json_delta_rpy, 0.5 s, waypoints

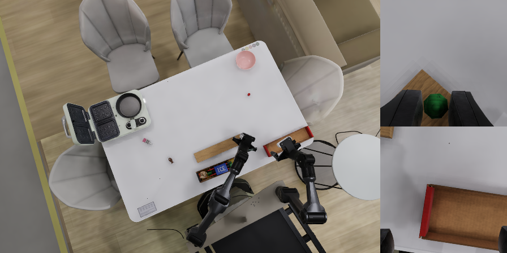R 254 -349 162, 37 7 -93, 17 -99 0, 75. L 388 -226 53, 39 -52 -76, -79 -61 1, 16. Camera 401 135 1497, 13 -5 -99, -42 -91 -1

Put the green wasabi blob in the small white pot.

{"right": {"position": {"x": -0.1, "y": 0.1, "z": -0.2}, "grip": 0.91}, "left": {"position": {"x": 17.9, "y": 44.4, "z": 82.9}, "rotation": {"roll": -1.1, "pitch": -1.2, "yaw": 6.4}, "grip": 0.14}}
